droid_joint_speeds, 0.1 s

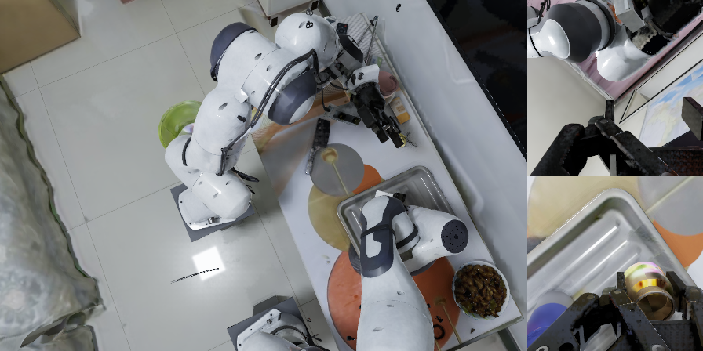R joints 38 -4 -13 -146 23 147 41, 420 -23 153, 1 26 -97, 60 77 22, 43. L joints 21 23 -1 -123 -76 58 101, 461 136 350, -14 -94 32, 71 -32 -63, 65. Camera 53 30 1194, 9 19 -98, 91 -42 0

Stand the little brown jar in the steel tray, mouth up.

[0.01, 0.29, 0.07, 0.03, -0.48, 0.12, 0.47, 0.97, 0.00, 0.00, 0.00, 0.00, 0.00, 0.00, 0.00, 0.26]
